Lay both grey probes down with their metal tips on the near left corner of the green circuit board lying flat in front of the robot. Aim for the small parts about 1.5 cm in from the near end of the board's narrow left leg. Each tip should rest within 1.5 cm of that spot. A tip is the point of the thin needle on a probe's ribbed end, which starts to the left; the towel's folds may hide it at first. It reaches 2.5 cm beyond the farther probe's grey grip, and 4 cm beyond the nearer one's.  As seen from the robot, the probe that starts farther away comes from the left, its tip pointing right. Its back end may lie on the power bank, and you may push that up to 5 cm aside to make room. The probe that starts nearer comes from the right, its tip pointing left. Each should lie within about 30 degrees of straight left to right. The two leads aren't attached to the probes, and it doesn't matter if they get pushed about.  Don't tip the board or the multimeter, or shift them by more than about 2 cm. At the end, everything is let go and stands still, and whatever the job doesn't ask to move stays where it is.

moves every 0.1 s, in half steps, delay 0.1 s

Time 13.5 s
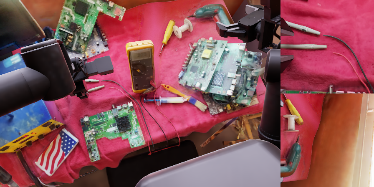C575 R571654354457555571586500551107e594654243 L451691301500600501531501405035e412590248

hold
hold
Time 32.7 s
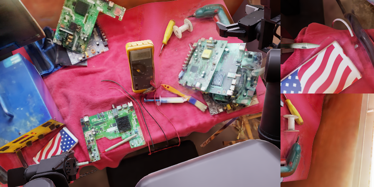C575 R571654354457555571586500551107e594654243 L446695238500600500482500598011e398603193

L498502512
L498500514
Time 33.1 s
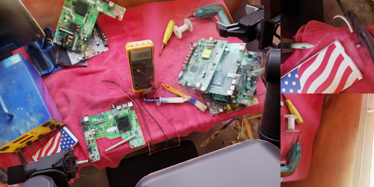C575 R571654354457555571586500551107e594654243 L446695239500600499482501598011e399604193

L501504504
L501502504
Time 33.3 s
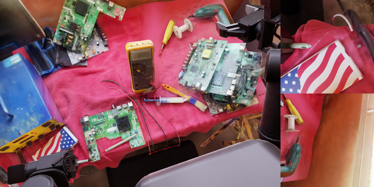C575 R571654354457555571586500551107e594654243 L446696239500600500482500598010e399604194

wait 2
L501500503500498500514
L501500503500498500513
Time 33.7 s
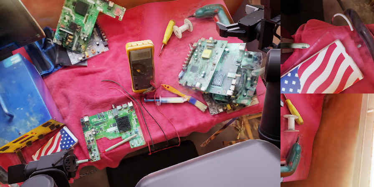C575 R571654354457555571586500551107e594654243 L446696239500600500481500598012e399604194

L499500502500500500510
hold
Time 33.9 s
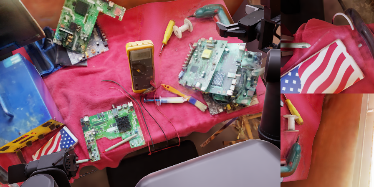C575 R571654354457555571586500551107e594654243 L446696240500600500481500598021e399605194

hold
hold
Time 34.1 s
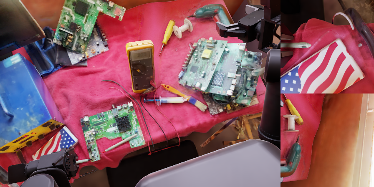C575 R571654354457555571586500551107e594654243 L446696240500600500481500598021e399604194

hold
L500484500
L500466500
L499444504
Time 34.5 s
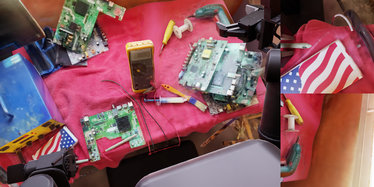C575 R571654354457555571586500551107e594654243 L446693239500600499481501598021e398603193

L498428506
L497416516504500501524
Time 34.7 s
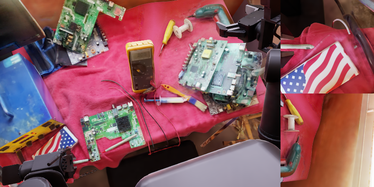C575 R571654354457555571586500551107e594654243 L446686239500600498481501598021e398600193

L497412522504500501524
L499448516502500501516
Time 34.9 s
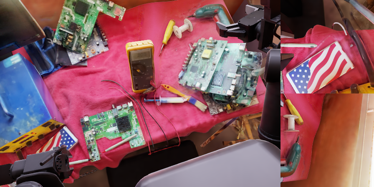C575 R571654354457555571586500551107e594654243 L445677240500600498481501598041e397597192

L499484510
hold
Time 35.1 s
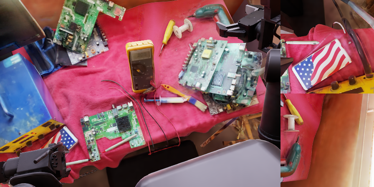C575 R571654354457555571586500551107e594654243 L445675242499600500481500598044e397596192

hold
hold
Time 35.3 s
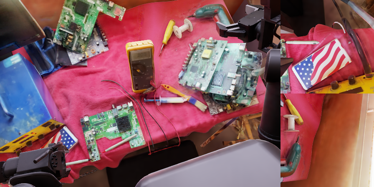C575 R571654354457555571586500551107e594654243 L445675242499600500481500598045e397596192

hold
hold
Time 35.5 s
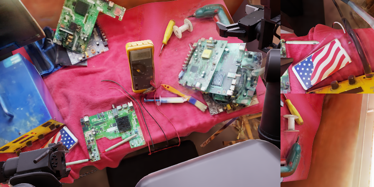C575 R571654354457555571586500551107e594654243 L445675242499600500481500598045e397596192

hold
hold
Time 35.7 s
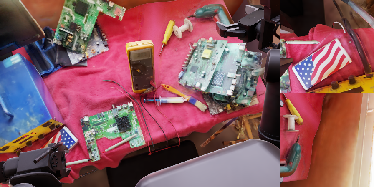C575 R571654354457555571586500551107e594654243 L445675242499600500481500598045e397597192

hold
hold
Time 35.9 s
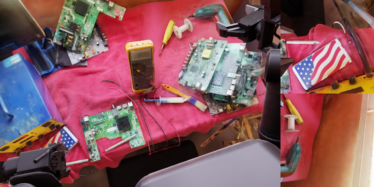C575 R571654354457555571586500551107e594654243 L445675242499600500481500598045e397597192

hold
hold
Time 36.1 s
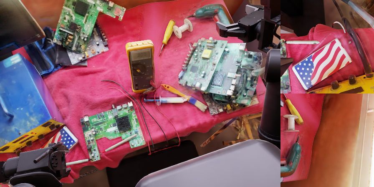C575 R571654354457555571586500551107e594654243 L445675242499600500481500598045e397597192

hold
hold
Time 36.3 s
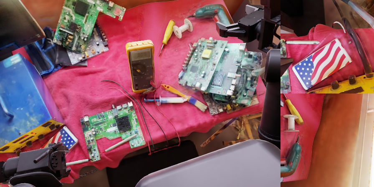C575 R571654354457555571586500551107e594654243 L445675242499600500481500598045e397597192

done
